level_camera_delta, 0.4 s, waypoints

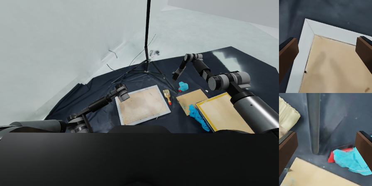R 376 796 623, 0 100 0, 64 0 77, 58. L -202 817 465, -21 93 31, 82 -1 57, 57. Base. Camera 929, 0 86 51, 100 0 0

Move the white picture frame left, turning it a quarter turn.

R500500500 L468553508478462476501
